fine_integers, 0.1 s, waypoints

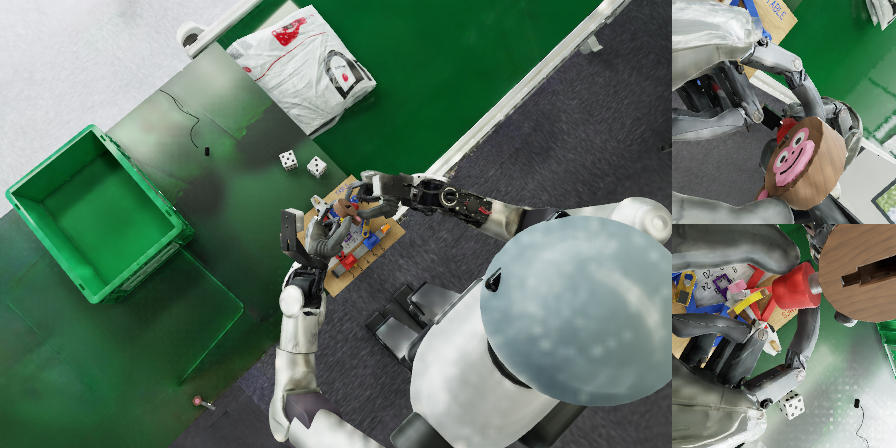R 384 -5 251, -1 98 -21, 100 -1 -10, 20, tips 91 103 104, 39 137 133, 15 103 70, -4 109 76, -20 105 68. L 386 24 286, -23 -92 30, -70 37 61, 52, tips 98 -98 97, 41 -158 135, 15 -102 70, -3 -112 70, -17 -107 70. Camera 246 168 1236, 14 -12 -98, -68 -73 -1
38436,-480,25052,-14032,-12847,-10267,2039,9058,10281,10390,3924,13712,13266,1486,10346,6989,-357,10897,7627,-1962,10466,6832,38610,2446,28562,10837,-6826,5516,5155,9767,-9790,9675,4124,-15774,13512,1523,-10151,6987,-268,-11189,7015,-1706,-10688,7001

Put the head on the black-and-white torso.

38453,-125,25605,-13971,-12835,-10274,0,9071,10262,10390,3923,13680,13254,1486,10346,6989,-356,10897,7627,-1962,10466,6832,38561,2382,28537,10865,-6889,5517,390,9770,-9789,9670,4123,-15756,13511,1522,-10146,7003,-268,-11189,7015,-1706,-10688,7001
